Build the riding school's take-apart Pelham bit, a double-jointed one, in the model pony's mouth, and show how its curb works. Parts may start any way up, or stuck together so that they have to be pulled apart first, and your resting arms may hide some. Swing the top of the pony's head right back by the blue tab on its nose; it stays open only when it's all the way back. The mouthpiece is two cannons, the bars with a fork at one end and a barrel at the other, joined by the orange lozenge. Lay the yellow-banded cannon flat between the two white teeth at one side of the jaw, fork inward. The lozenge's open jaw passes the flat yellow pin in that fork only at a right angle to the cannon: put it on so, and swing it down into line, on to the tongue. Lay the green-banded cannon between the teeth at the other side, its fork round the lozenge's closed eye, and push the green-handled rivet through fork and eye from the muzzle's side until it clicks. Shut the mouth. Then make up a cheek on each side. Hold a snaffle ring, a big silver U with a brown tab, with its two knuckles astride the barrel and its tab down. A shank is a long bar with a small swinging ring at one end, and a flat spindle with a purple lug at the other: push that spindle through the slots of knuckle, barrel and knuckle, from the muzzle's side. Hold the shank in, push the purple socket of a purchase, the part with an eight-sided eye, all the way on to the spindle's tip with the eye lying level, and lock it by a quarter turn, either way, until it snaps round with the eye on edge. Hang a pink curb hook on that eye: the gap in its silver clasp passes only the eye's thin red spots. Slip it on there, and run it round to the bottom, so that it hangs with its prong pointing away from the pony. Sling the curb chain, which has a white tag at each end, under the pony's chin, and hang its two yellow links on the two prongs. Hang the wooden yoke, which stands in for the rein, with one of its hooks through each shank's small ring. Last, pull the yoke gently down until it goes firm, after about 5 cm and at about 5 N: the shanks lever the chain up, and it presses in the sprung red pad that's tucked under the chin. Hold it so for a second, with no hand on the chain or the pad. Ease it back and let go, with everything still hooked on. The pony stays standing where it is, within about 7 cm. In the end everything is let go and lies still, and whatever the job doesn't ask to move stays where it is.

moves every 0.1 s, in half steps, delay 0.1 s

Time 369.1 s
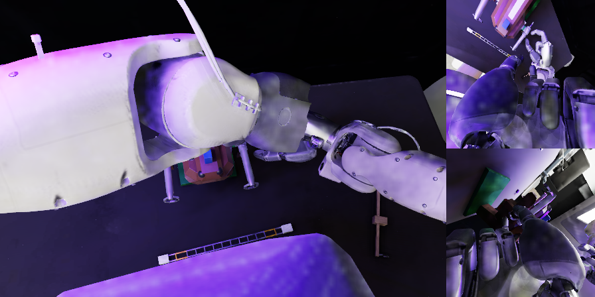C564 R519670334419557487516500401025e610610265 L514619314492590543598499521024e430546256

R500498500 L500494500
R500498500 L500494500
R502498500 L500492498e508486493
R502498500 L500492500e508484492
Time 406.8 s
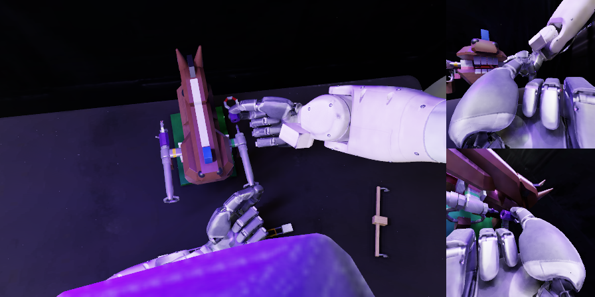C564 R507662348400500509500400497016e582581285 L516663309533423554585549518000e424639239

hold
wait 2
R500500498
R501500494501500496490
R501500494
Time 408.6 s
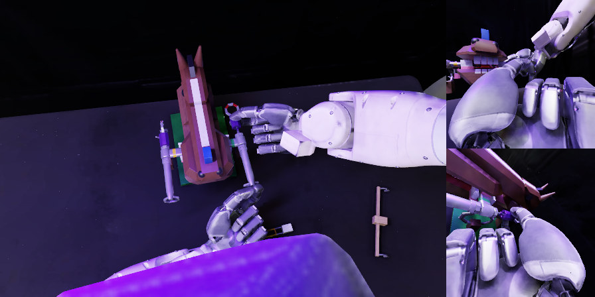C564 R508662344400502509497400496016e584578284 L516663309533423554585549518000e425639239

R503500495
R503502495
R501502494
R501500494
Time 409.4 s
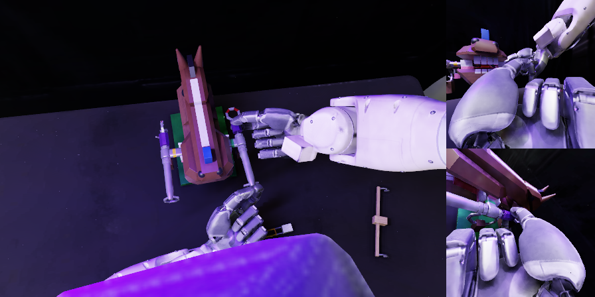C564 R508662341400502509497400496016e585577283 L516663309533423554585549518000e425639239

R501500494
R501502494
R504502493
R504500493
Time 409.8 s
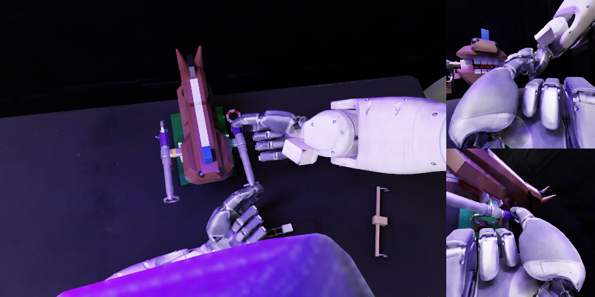C564 R508662340400502509497400496016e586577283 L516663309533423554585549518000e425639239

hold
R500500500
hold
hold
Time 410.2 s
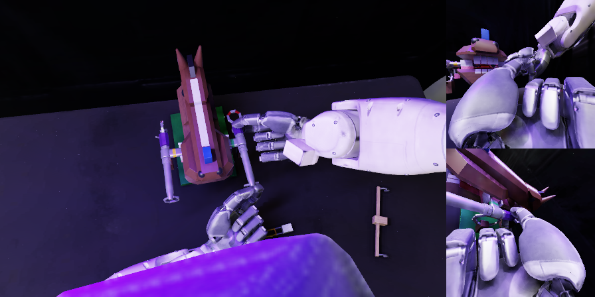C564 R509662340400502509497400496016e586577283 L516663309533423554585549518000e425639239

hold
R500500498 L500498502
R501500496 L499498504
hold
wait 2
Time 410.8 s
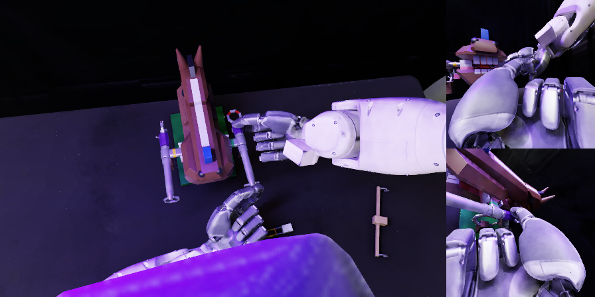C564 R509662339400502509497400496016e586576283 L516663309533423554585549518000e425639239

hold
R500502498501500494490
R500502498503500488490
R500500498503500484490
R500500498503500484490
R498500498505500479490
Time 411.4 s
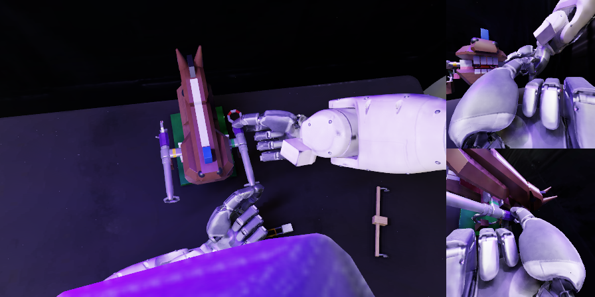C564 R509662340401510510490401494016e585573283 L516663309533423554585549518000e425639239

R498502498504500472490
R498500498504500472490
R498500498506500473490
R498500498506500473490
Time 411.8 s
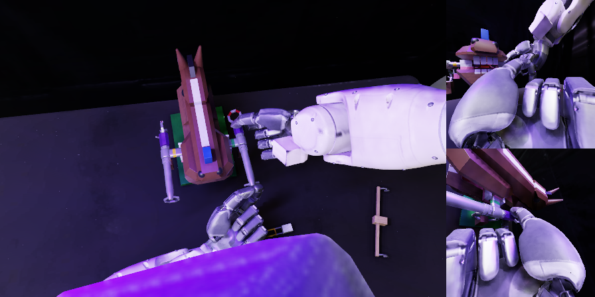C564 R509662340405530511468406490016e580566282 L516663309533423554585549518000e425639239

R498500498504500472490
R499500496504500472490
R499500496506502473490e474480496
R498502498504502472490e474484496
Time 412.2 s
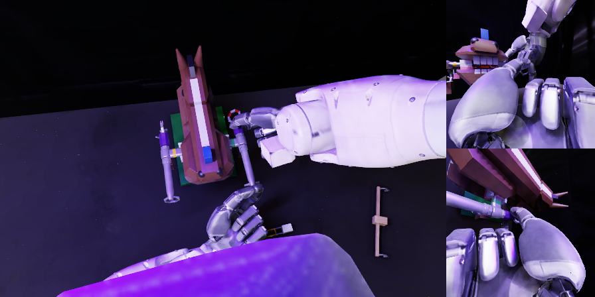C564 R509662340414549514449415486016e572560281 L516663309533423554585549518000e425639239

R498502498504500472490
R498500498506500473490
R499500496506500473490
R499502496504500472490
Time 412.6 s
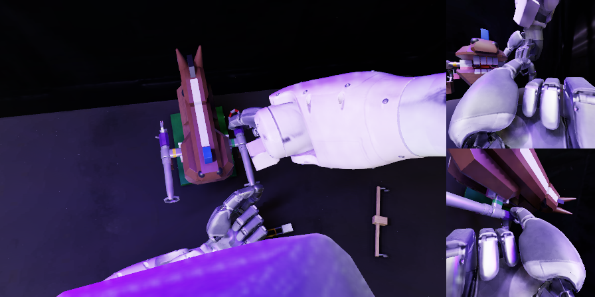C564 R509662340427566517432429483016e565556280 L516663309533423554585549518000e425639239

R498502498504502472490
R498502498504502472490e468498497
R499500496504500472490e468502497
R501502496506500473490
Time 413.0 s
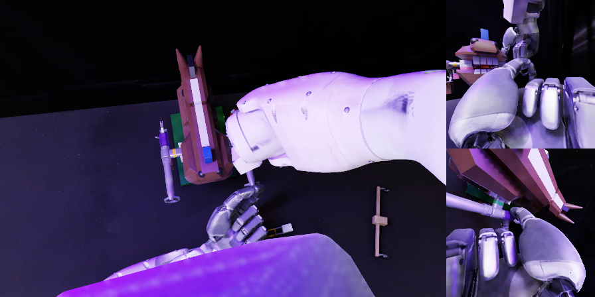C564 R509662340443579521418446481016e556555279 L516663309533423554585549518000e425639239

R500502498504502472490
R498502498501502484490
hold
hold
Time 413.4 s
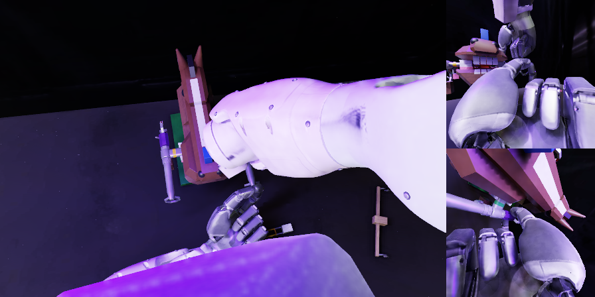C564 R509662340456586524411459480016e547554278 L516663309533423554585549518000e425639239

hold
R500500498500500500517
R500500498500500500517
R500502498498500500511
hold
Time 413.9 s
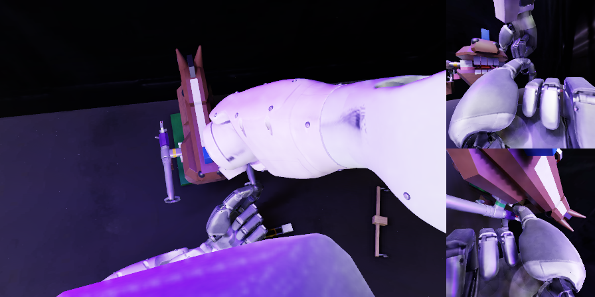C564 R509662339456587523411459481027e547554278 L516662310532423554585549519000e425639239

hold
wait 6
L503492488
L505484477
L501490484
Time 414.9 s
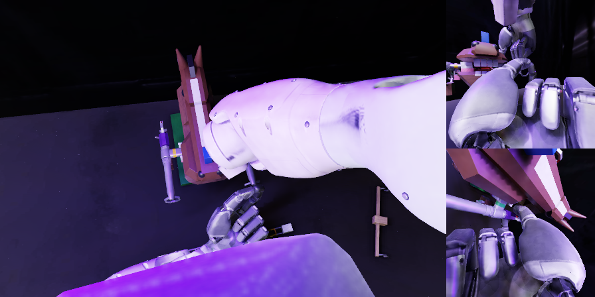C564 R509662339456587523411460481028e547554278 L516661308532423554585549519000e424639239

L499498496
hold
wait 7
R514466491
R528432484
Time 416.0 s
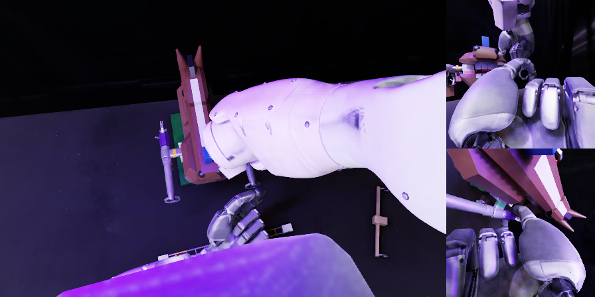C564 R510661339456587523411460481028e548553277 L516660307533423554585549519000e423639238

R520414494
R506406499
R502446500
R502488502
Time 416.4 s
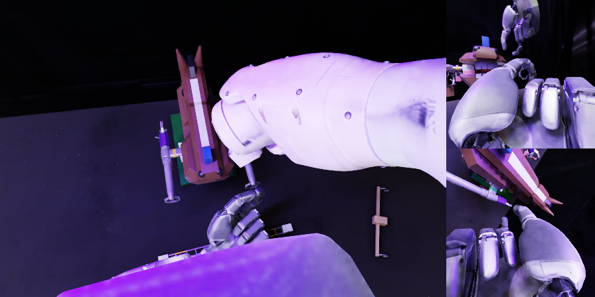C564 R513644337456587523411460480028e551541269 L516660307533423554585549519000e423639238

hold
hold
R502502502e504502501
R510506510502494498500e505504505
R520512519504490493500e506510510
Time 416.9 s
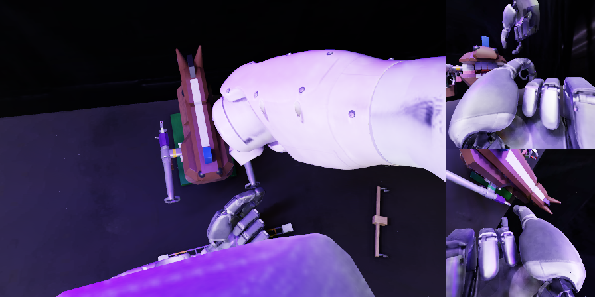C564 R514643338456587523411460479028e552541269 L516660307533423554585549519000e423639238

R529520527505486489500e507516516
R538528533505480487500e508520518
R547534537506476483500e512526521
R555540537505474479500e513530523
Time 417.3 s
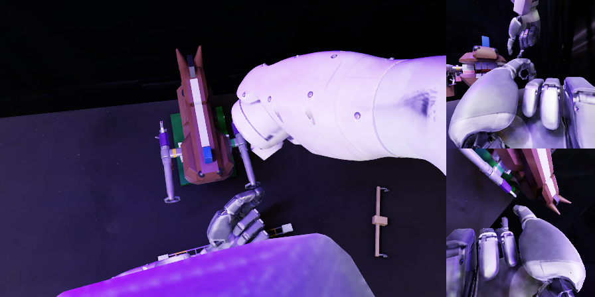C564 R521648344461590521411470466028e553544272 L516660307533423554585549519000e423639238

R563548532501470476500e513532523
R572554528500468473500e515536524
R579560523496466471500e517538524
R585564514493464468500e515540524
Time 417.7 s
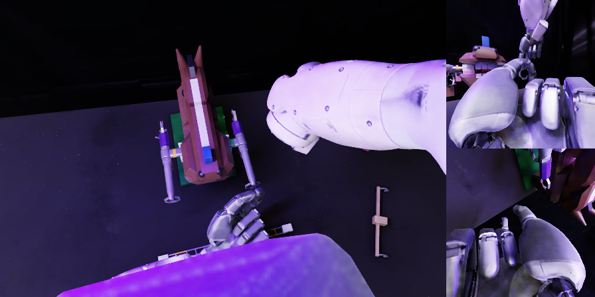C564 R536659351476596514418488444028e556552278 L516660307533423554585549519000e423639238

R590566507491464467500e516540522
R594566500489464465500e518542520
R596566490485464464500e517542518
R598564484483466466500e515540516
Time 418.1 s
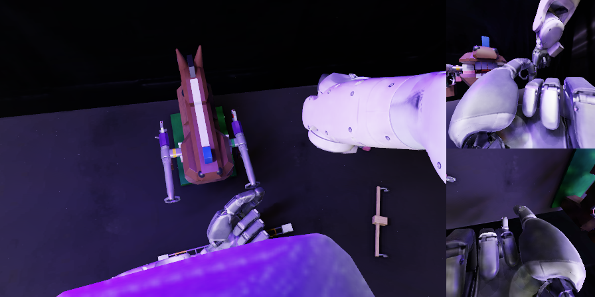C564 R556673353500600503436502423028e560561282 L516660307533423554585549519000e423639238

R596558480481470465500e515538514
R591550477481472467500e514536511
R583542477482474471500e512532509
R573534477483478476500e513528507
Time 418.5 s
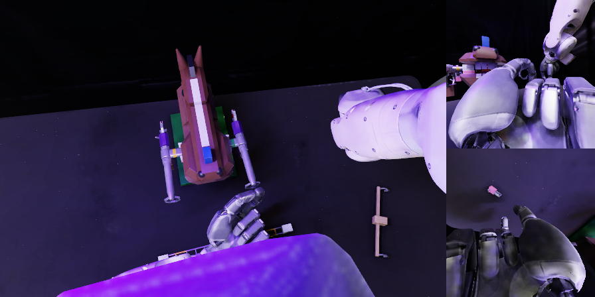C564 R576684349527596492457504410028e563568285 L516660307533423554585549519000e423639238

R562526481486484481500e509522504
R544518485491488486500e507516504
R524512491494492490500e503510503
R509506496e502506500
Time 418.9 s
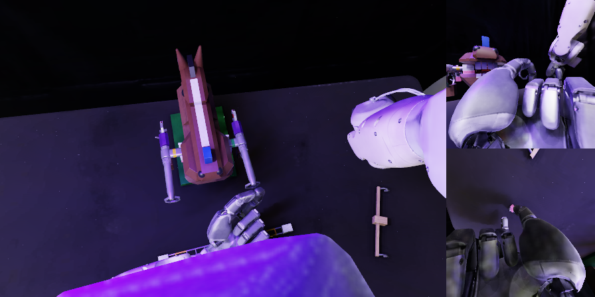C564 R587689345541590487468501405028e565573286 L516660307533423554585549519000e423639238

hold
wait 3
R500502500
R500506500
R500508500
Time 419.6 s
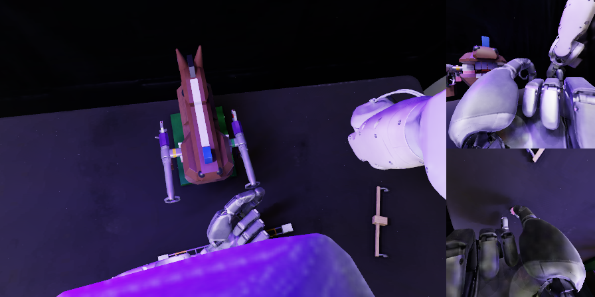C564 R588690345542590487469500405028e565573286 L516660307533423554585549519000e423639238

R500506500
R500506500
R500508500
R500508502
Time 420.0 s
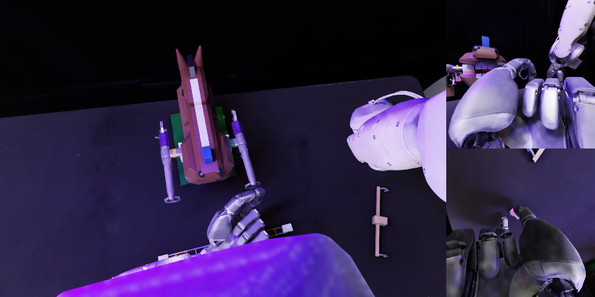C564 R588691345542590487469500405028e565575286 L516660307533423554585549519000e423639238

R500506502
R500506500
R500506500
R500508500
